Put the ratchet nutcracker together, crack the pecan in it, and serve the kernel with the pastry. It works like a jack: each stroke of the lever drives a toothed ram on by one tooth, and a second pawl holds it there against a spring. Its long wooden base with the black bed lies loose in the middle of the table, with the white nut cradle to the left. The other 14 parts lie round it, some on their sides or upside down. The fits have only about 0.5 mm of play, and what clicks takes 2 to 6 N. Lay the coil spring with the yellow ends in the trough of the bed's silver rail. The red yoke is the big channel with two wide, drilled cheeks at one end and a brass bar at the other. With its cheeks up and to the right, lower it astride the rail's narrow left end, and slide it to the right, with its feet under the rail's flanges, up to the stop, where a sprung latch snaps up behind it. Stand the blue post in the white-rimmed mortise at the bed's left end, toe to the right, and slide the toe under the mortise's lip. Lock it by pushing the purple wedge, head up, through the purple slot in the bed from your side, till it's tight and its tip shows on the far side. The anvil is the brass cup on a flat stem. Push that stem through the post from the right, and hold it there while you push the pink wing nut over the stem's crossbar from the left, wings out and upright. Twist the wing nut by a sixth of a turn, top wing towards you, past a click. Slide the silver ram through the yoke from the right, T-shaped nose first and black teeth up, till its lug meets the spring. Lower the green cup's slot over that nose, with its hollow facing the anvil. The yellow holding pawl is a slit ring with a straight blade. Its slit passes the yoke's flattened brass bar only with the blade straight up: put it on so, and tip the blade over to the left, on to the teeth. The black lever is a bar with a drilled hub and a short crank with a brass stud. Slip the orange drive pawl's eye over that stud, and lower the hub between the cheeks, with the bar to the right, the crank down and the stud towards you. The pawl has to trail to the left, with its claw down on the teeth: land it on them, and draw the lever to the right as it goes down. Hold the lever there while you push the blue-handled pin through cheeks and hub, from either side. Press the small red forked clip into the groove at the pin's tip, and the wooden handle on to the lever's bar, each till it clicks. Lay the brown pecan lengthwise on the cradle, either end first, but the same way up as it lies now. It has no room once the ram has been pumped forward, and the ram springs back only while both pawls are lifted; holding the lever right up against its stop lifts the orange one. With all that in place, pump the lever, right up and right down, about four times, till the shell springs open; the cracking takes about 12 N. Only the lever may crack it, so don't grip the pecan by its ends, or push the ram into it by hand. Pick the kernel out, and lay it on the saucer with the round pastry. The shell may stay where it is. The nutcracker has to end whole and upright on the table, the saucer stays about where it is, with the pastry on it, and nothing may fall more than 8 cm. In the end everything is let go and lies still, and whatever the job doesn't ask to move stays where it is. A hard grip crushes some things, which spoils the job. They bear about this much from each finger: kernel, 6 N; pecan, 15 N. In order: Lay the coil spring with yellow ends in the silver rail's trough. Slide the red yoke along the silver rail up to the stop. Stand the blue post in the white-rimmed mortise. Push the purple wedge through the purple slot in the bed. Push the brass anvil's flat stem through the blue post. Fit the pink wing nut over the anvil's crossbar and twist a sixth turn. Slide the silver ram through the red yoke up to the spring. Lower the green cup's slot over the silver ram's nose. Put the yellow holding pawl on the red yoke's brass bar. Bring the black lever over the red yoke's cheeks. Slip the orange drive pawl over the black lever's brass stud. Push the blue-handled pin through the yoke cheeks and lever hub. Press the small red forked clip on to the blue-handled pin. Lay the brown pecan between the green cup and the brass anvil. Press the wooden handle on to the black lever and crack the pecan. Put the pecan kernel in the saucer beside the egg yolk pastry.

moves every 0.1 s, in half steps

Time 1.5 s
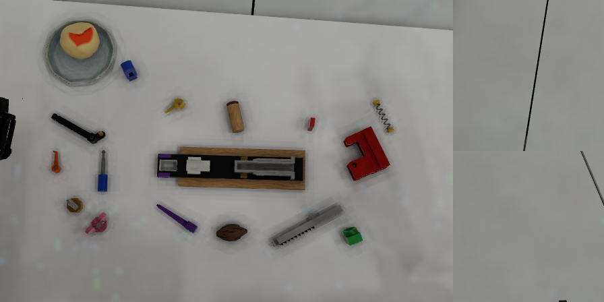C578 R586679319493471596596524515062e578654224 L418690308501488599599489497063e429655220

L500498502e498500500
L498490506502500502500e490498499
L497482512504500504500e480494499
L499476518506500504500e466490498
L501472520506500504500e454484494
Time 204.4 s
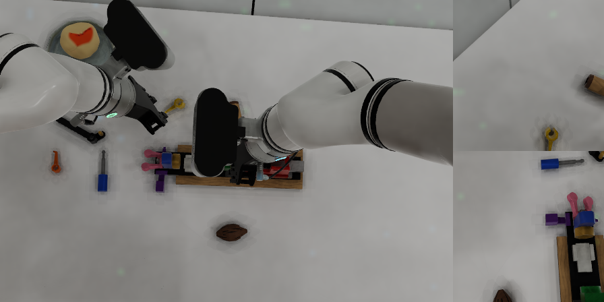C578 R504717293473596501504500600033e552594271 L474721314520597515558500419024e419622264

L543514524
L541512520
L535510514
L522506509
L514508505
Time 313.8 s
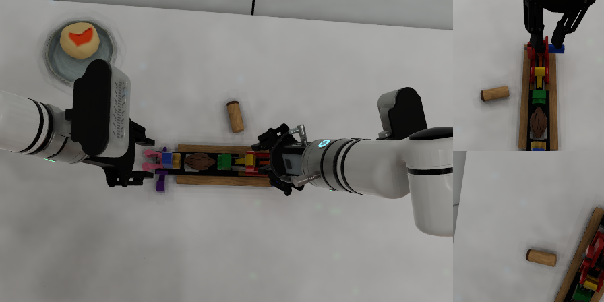C578 R513703291459588522532537413026e585592268 L471703291540592506498507400039e399608254

R494496502529436484500 L424498494511496515500
R496498502529436484500 L421500490511496515500
R496498502529438486500 L425500492511498513500
R496500498518464493500 L454500498506498508500e483492473
R496500498523450489500 L482500499e493504488
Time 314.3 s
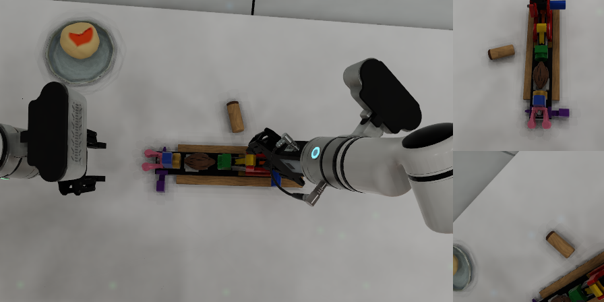C578 R513702292458588522573547450026e580586269 L456703289531594514500514401039e392602247

R498500496537420480500e470480506
R496498498545404476500 L500502496
R494498498545402476500
R485500489535440482500
R475500481525476487500
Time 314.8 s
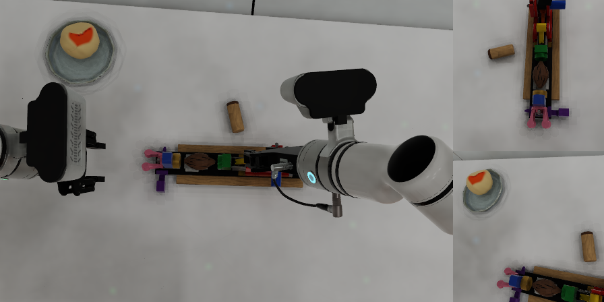C578 R512702291460588526591535521026e574584270 L456703289531594513499514401039e392602247

R471506474521490489500
R473506479523490489500e464538510
R481504483514494493500
R489512487508496496500
R492516494508498496500
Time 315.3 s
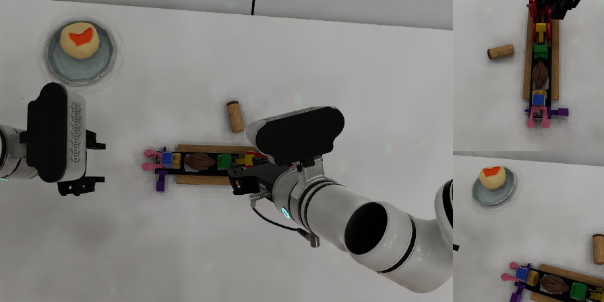C578 R508703288465586537592524531026e567591272 L456703289531594513499514401039e392602247

R489518487506496498500
R489514489506496498500
R491514490506498498500
R491514490506498496500
R491516490506496496500
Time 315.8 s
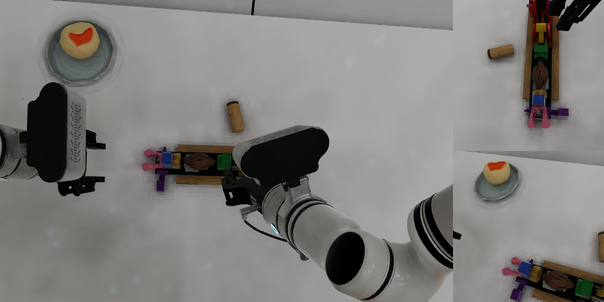C578 R505707286467585541592520534026e563596272 L456703289531594513499514401039e392602247

R494510494
R498504496
hold
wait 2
R501490528508506496500
R501478556516512493500
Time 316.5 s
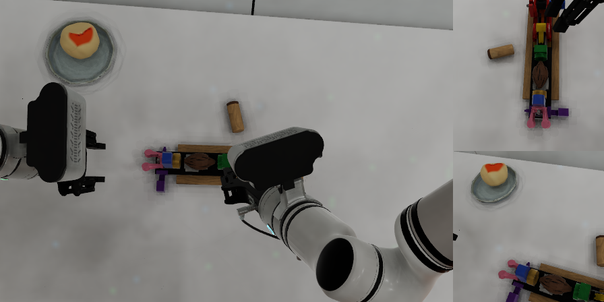C578 R506706289470584545593516533026e560597272 L456703289531594513499514401039e392602247

R495476558518510493500
R495490556520510493500
R495500564522512493500
R495504554518510493500
R496528540514508495500
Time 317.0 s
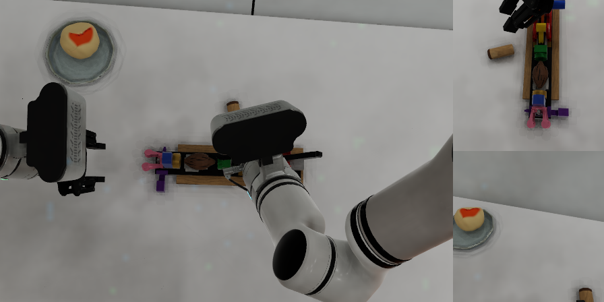C578 R505705305480576562597505525026e551601271 L456703289531594513499514401039e392602247

R496550538514506495500
R500558532512506495500e465560482
R497560516506504498500e471556480
R494560504
R496556498500500500500
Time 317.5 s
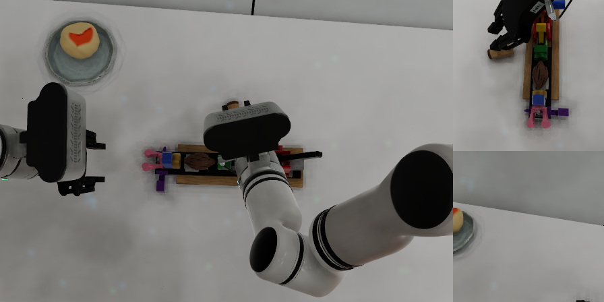C578 R505718313485571569598501521026e545613267 L456703289531594513499514401039e392602247

R498544500
R496532496
R496524502
R496520506500500498500
R498518506
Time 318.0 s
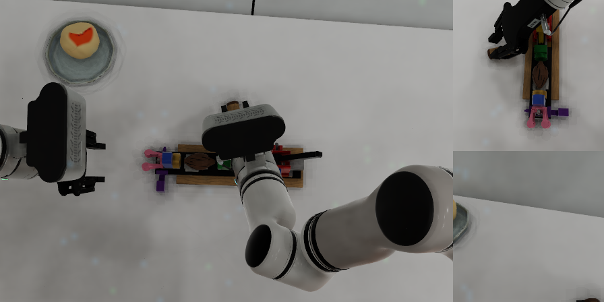C578 R505724315485571569598500521026e544620264 L456703289531594513499514401039e392602247

R496516502e510522493
R498512502e514518495
R498510504
R496512506
R496510504
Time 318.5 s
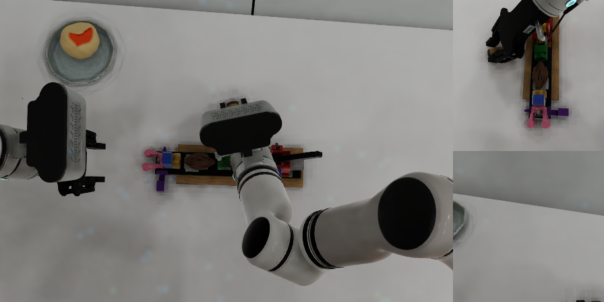C578 R504727317486571569598500521026e545623263 L456703289531594513499514401039e392602247

R498508498
R500504498
R500502496500500500491
R500502498500500500491
R500502498500500500484
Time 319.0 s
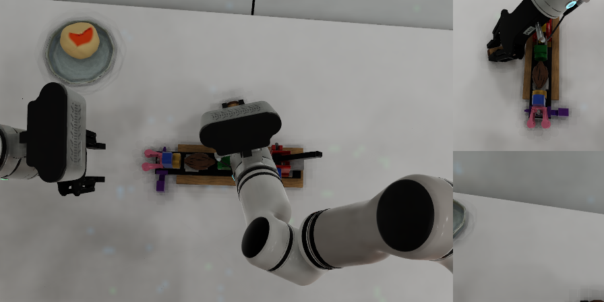C578 R504727317486571569598500521019e545623262 L456703289531594513499514401039e392602247

R500502498500500500486
R500502498500500500487
R500500498500500500492
R500500498500500500492
R500502500500500500492
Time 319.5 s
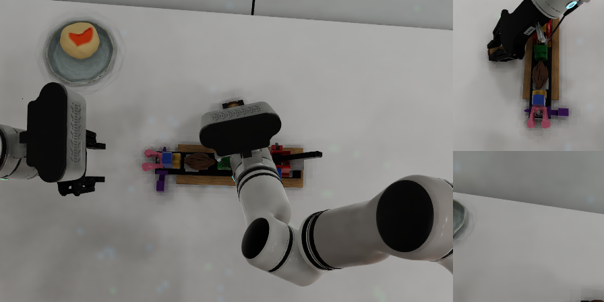C578 R504727317486571569598500521018e545624262 L456703289531594513499514401039e392602247

hold
hold
Re510506499
Re510506499
hold
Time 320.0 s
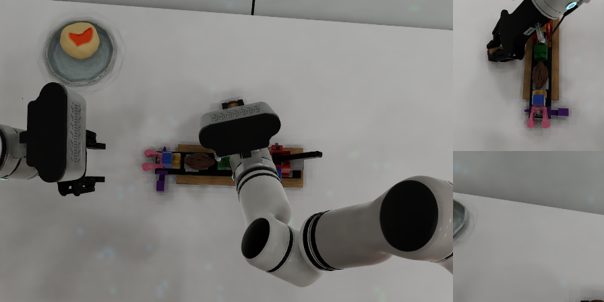C578 R504727317486570570598499521018e546624262 L456703289531594513499514401039e393603247

hold
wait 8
R500486498 L526514507494502492495
R502472498 L553530511489502485495
R502458506 L573534512487502479494
R505468514 L550520503491502486494
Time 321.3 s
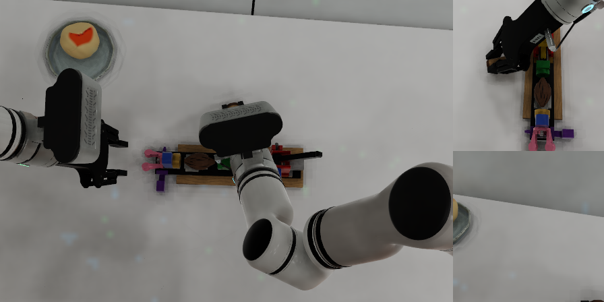C578 R504723315485571569598500521018e547620265 L464708291539592507499508400033e397611250

R504454508500496496490 L548520505491502486494
R508434502498494494490 L557528511489504483495
R511416509500494494490 L571532510485502479500
R511442513 L554518501489502485500
R511442509500494494490 L528506497496502494500
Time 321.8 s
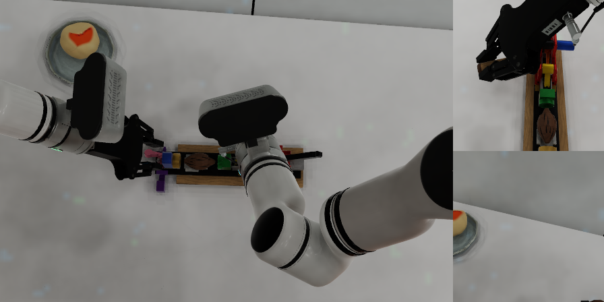C578 R506710314485574565596496526018e549606269 L476714294550586499498500400027e406621255

R514434499495490490490 L506500498
R512418503495490490490
R508444508500496494490
R516454499495488490490
R527456485489476481490
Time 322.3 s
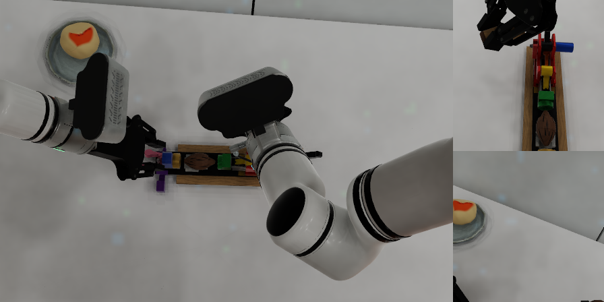C578 R510698311486580558592488538018e552589271 L476714294550586499497500400027e406621255

R534456490489472479490
R532466490489472481490
R533478486487472483490e499428480
R531482486487472483490e491434478
R527486485487470483490
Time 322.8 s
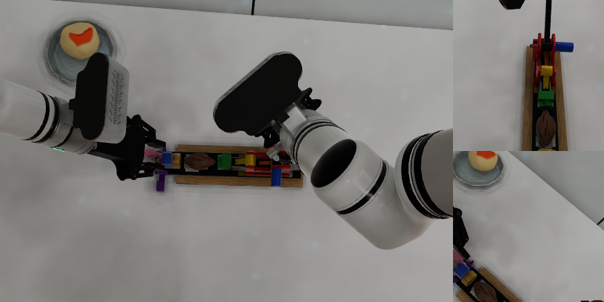C578 R519693306488589544574479564018e552572267 L476714294550586499497500400027e406621255

R525490483485470485490
R527492485485470487490
R523490485485470489490
R523492483485468489490
R515494481487466491490e416496462
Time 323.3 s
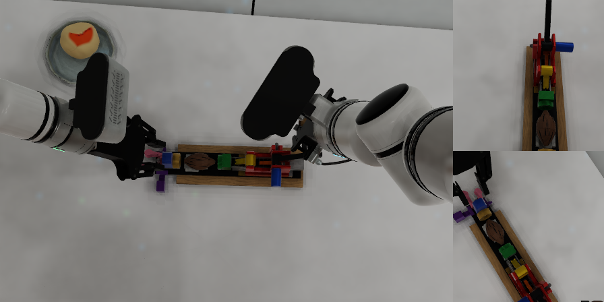C578 R528693301490596528551481584018e539563259 L476714294550586499497500400027e406621255

R517498477485462491490e457506482
R525502475483462491490
R531502476483462491490
R531506474484462493490
R529512478486468495490
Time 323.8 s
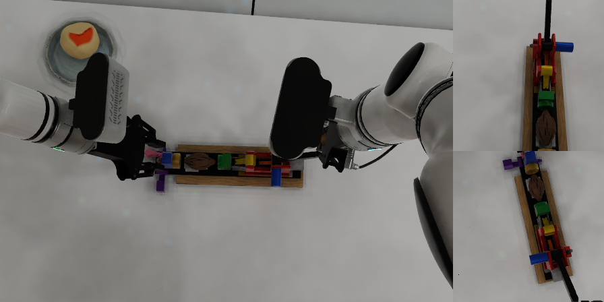C578 R535693295490599511520492598018e534566258 L476714294550586499497500400027e406621255

R523514483488476497490
R517514487490480497490
R514510491494486496490
R504510494496492498490
R498512498
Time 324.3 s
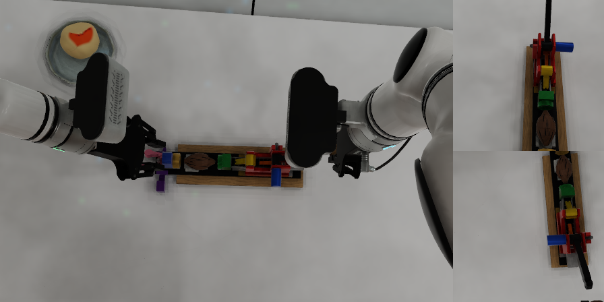C578 R538696292492600503507498600018e535569261 L476714294550586499497500400027e406621255

R496514500498496500490
R496514500498494500490
R494514498
R496510496
R496504500
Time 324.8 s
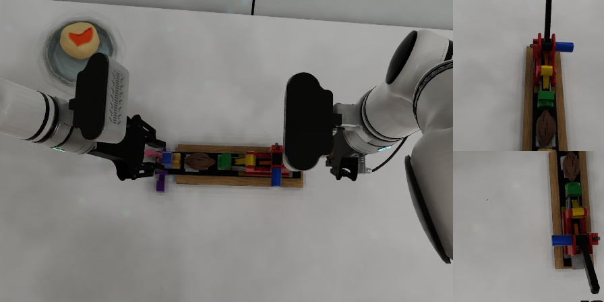C578 R538699291492600501504499600018e535572262 L476714294550586499497500400027e406622255

hold
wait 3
L506510500
L512520499
L514520499
L512516501
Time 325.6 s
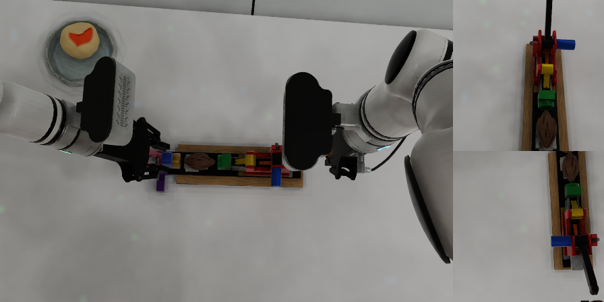C578 R537699292492600501504499600018e535572262 L477717294550587499497500400027e408623255

L510514501
L508508500
L508508500
L508512502
L510514499
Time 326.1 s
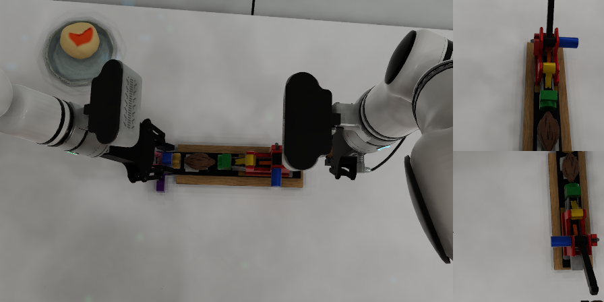C578 R537699292492600501504499600018e535572262 L479720294550587499497500400027e410625256

L508508500
L504504500
hold
L500500500500500500491
L500500500500500500491
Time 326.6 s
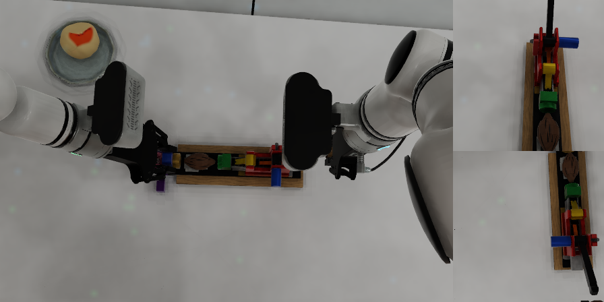C578 R537699292492600501504499600018e535572262 L480721294550587499497500400022e411626256

L500500500500500500484
L500500500500500500486
L500500500500500500488
L500500500500500500492
L500500500500500500492
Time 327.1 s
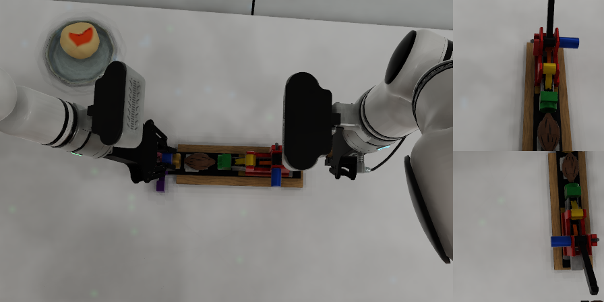C578 R537699292492600501504499600018e535572262 L480721294550587499497500400018e411626256

L500500500500500500492
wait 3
R498502500
R494504502500498500490
R492506502498498500490
R492506500
R498506496
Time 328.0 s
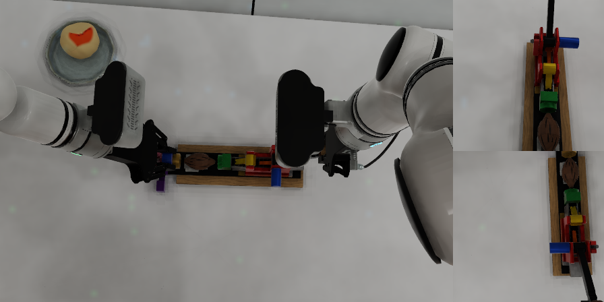C578 R535700292491600501503499600018e534574262 L480721294550587499497500400018e411626256

R500506496
R498506498
R496506500
R492508500
R492510498
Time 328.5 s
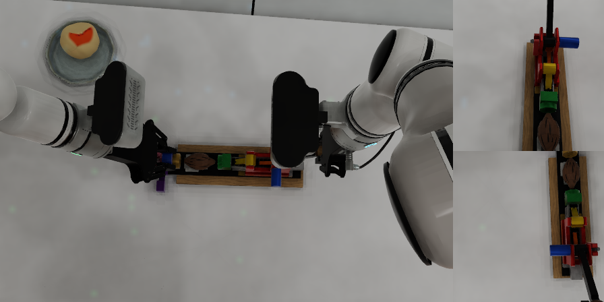C578 R534701293492600501503499600018e533575262 L480721294550587499497500400018e411626256

R494508496
hold
hold
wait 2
R496504500500498498490
R490508501
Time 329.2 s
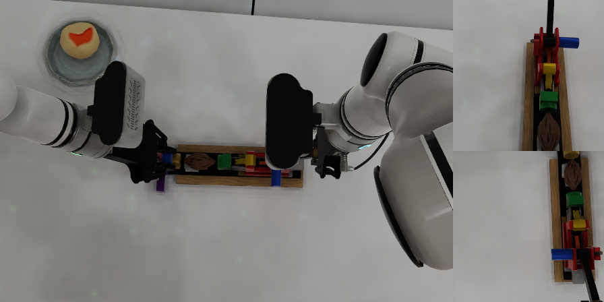C578 R533703292492600501503500600018e532576262 L480721294550587499497500400018e411626256

R488510499
R490508499
R492506498
R488506501
R486508499
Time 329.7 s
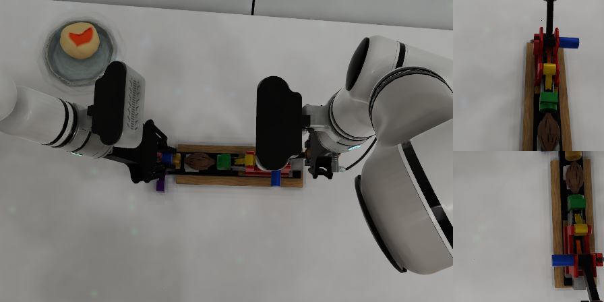C578 R531705293493600501502499600018e531578262 L480721294550587499497500400018e411626256

R488506499
R492502498
R492502498
R492502498
R492502498
R492502498
R492500498
R492500498
R492502498
R492502498
R492500498
R492500498
R492500498
R492502498
R492502496e506500504
R492500496e521492511
